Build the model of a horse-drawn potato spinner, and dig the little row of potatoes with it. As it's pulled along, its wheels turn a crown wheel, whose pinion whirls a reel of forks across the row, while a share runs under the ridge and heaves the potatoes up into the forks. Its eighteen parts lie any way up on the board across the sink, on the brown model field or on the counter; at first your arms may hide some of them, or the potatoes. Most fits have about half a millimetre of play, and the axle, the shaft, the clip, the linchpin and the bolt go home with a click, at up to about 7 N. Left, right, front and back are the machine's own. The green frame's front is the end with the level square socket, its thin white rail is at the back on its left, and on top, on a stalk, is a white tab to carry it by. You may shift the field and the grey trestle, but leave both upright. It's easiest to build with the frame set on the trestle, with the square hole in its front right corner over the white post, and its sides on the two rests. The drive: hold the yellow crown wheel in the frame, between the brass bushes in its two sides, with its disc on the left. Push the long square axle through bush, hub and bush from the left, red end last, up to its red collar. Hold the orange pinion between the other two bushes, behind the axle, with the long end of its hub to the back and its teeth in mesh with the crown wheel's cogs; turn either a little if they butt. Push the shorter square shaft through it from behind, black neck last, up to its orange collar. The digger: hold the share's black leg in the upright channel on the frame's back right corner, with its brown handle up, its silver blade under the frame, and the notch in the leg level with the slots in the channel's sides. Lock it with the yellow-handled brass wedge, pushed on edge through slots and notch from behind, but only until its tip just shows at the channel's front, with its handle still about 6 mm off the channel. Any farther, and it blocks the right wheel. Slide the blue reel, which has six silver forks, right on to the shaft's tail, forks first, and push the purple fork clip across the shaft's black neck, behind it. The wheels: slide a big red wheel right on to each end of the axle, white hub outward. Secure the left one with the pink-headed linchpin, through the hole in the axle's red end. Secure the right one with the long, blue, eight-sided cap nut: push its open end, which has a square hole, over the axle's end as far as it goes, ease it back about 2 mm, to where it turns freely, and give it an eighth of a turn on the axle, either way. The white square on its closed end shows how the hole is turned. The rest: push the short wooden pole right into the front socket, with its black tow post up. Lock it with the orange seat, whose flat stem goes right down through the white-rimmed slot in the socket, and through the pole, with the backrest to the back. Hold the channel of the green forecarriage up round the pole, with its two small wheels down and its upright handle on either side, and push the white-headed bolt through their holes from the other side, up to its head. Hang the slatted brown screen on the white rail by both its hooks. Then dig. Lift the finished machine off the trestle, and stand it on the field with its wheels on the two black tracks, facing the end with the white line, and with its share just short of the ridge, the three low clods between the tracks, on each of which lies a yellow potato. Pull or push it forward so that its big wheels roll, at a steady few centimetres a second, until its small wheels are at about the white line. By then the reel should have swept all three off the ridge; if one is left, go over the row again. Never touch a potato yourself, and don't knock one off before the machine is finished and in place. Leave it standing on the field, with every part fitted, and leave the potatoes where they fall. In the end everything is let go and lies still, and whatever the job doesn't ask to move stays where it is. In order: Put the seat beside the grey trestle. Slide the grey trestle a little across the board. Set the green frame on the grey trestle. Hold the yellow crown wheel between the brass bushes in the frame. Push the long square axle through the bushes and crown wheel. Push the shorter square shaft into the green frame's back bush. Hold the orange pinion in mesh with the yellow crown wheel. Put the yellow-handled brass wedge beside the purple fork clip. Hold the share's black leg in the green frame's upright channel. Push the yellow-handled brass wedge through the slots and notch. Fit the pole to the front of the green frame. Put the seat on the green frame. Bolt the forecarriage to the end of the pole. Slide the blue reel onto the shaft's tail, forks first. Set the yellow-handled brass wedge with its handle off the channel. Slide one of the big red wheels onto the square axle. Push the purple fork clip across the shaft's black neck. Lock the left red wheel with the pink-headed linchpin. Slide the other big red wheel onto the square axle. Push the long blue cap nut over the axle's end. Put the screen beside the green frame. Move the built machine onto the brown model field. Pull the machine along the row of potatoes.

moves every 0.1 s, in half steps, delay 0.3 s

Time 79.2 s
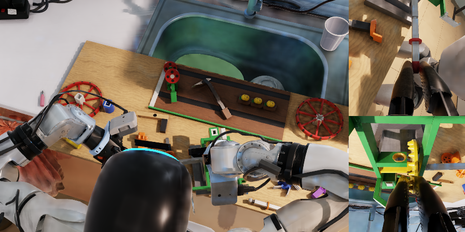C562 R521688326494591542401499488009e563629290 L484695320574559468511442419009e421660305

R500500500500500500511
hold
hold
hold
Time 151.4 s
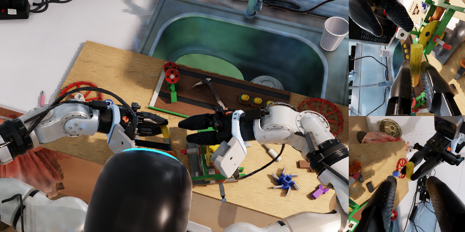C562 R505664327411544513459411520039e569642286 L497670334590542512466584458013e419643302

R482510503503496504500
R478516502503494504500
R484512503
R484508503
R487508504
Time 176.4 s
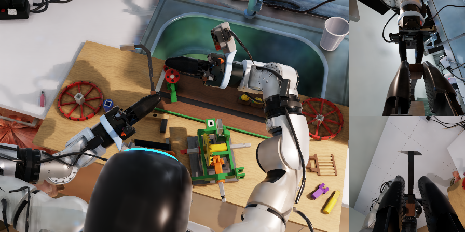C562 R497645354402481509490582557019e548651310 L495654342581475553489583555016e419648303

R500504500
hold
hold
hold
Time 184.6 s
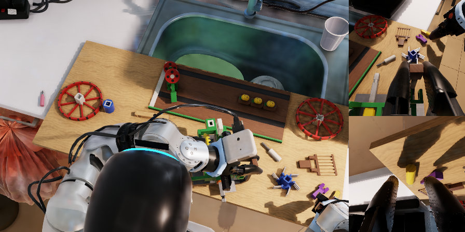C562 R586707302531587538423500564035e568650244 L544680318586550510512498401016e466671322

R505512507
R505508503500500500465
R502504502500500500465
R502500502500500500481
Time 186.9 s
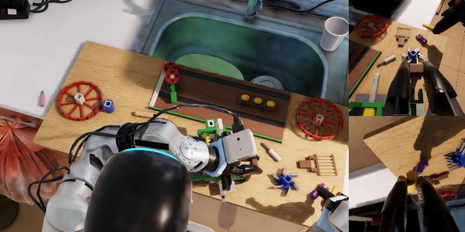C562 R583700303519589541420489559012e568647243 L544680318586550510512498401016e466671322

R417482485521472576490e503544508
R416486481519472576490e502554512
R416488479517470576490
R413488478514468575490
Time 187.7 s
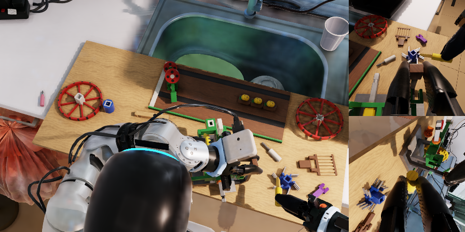C562 R552692303429544555456411514012e567662246 L544680318586550510512498401016e466671322

R452488490511482545490
R476496492504492522490
R495498495499498506490
R497498496
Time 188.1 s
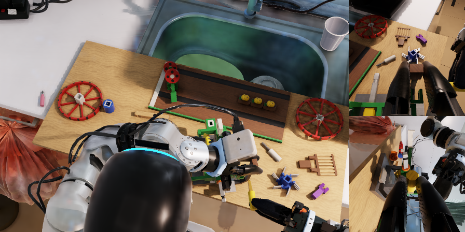C562 R538690301410506543493400500012e567667249 L544680318586550510512498401016e466671322

R498498498
R498496498
R498496498
R498496500
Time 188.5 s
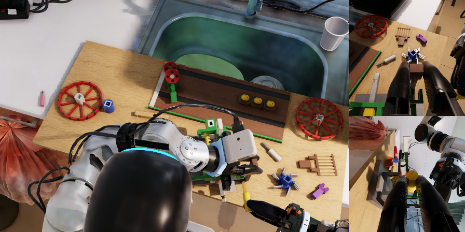C562 R537690300409502541498400500012e567668250 L544680318586550510512498401016e466671322

hold
hold
hold
hold
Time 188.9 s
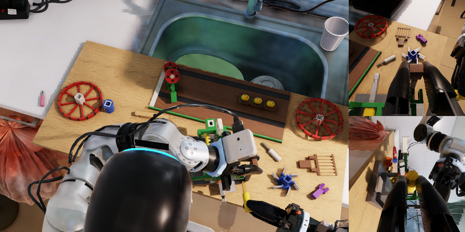C562 R536689300409501541499400500012e567668249 L544680318586550510512498401016e466671322

L495500497500504500490
L491500493498508500490
L487502492498508500490
L483502497
L489502498
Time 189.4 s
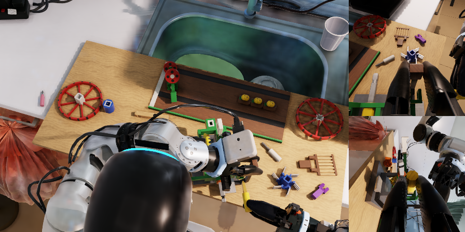C562 R536689300409501541499400500012e567668250 L544680317586550508510498401016e466671322

L494502499
L496502499
L498502500
hold
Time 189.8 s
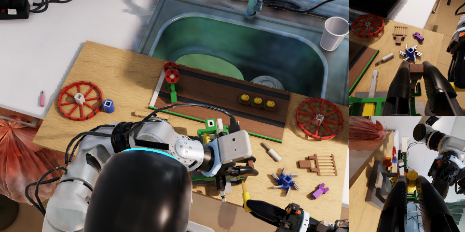C562 R536689300409501540499400500012e567668250 L542680317586550506508498400016e464671322

L498504500
L498504502
hold
hold
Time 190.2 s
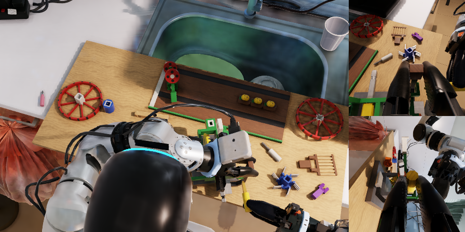C562 R536689300409501540499400500012e567668250 L542680316586550505508498400016e464671322

hold
L498500500500498500490
hold
L496500503
L496500501500498498490
L496500501
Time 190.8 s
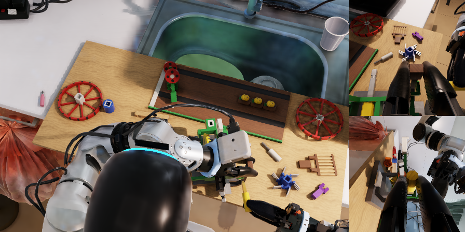C562 R536689300409501540499400500012e567668250 L542681316586550506508497400016e464672322

L496498499
L496498501
L496498501
L494498499
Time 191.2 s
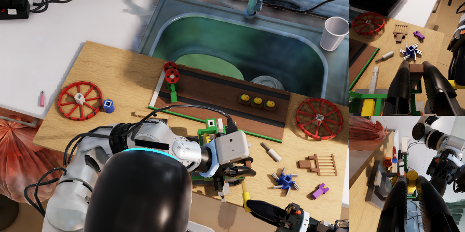C562 R536689300409501540499400500012e567668250 L541681317586550507510497400016e463672322

L492498499
L488500498
L488500498
L489500498
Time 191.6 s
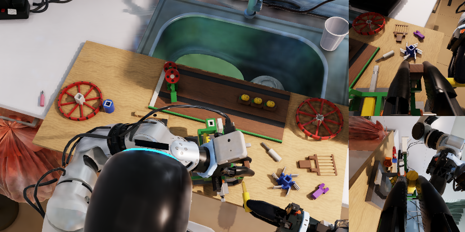C562 R536689300409501540499400500012e567668250 L540681317586550507509497400016e462672322

L496502499
L498502498
hold
hold
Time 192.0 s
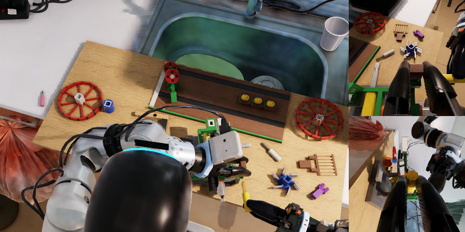C562 R536689300409501540499400500012e567668250 L538681317587549507510497401016e460673322

R498500502502502500490 L498502498
R497500507502504500490 L496502499
R497498509504506499490 L496502499
R498498511504504499490e506486501
R499498506e509484503
hold
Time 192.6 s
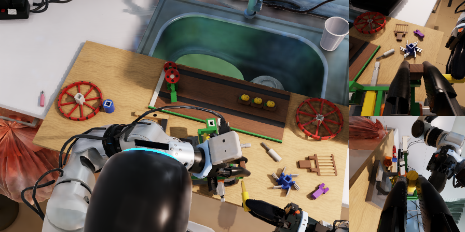C562 R536689301409500542499400499012e566669249 L538681316587549507510497401016e460673322

hold
hold
hold
hold
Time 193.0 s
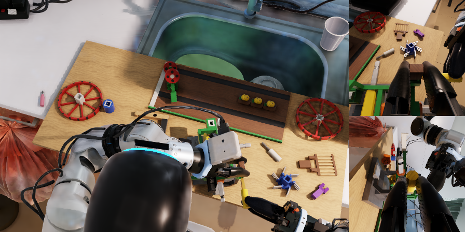C562 R536689302410500543499400497012e567667250 L538681316587549507510497401016e460673322

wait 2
R500502502500502500490
R500502502498504500490
R499500504
R499498504
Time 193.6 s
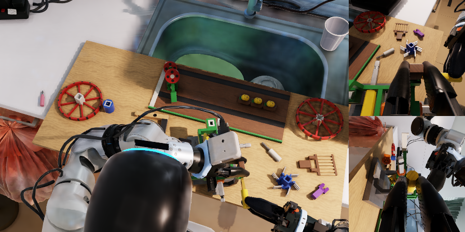C562 R536689302410500543499400498012e567667250 L538681316587549507510497401016e460673322

R499498506
R499498506e505492503
R499498508e505490503
R499500508
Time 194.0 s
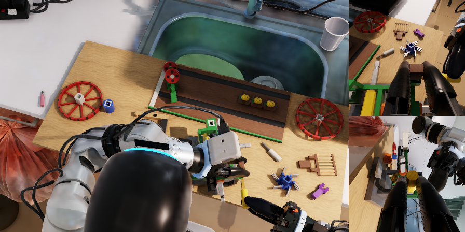C562 R536690302410501544499400499012e567667249 L538681316587549507510497401016e460673322

R499500508
R500500510
R500500510
R499500508
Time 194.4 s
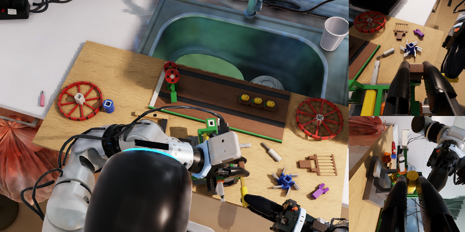C562 R535689303410500544499400499012e568667250 L538681316587549507510497401016e460673322

R501500506
hold
hold
hold
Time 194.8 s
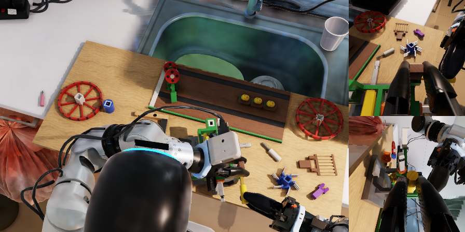C562 R535689304410500544499400499012e568667251 L538681317587549507510497401016e460673322

hold
R501500506
R500500510
R500500514
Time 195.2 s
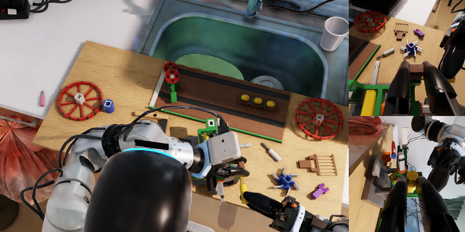C562 R535689304410500544499400499012e568667252 L538681317587549507510497401016e460673322

R498500514502502500490
R500500510
R501500504
hold
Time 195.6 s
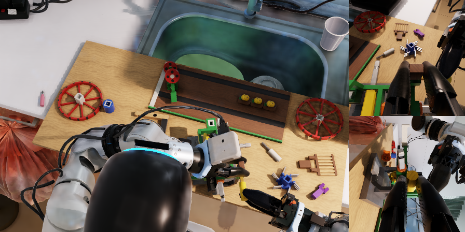C562 R535689306410500544499400499012e568668253 L538681317587549507510497401016e460673322

hold
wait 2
L500500500500500500516
L500500500500500500516
L500498500500500500512
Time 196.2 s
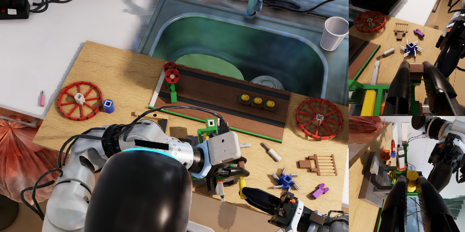C562 R535689307410500544499400499012e568668253 L538681317587549507510497401016e460673322

hold
hold
hold
hold
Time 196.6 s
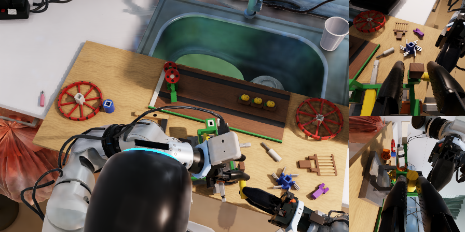C562 R535689307411500545499400498012e568668253 L538681316586550507510497400030e460673322

L488492500
L480486499
L475484496
L485488494
L487490494
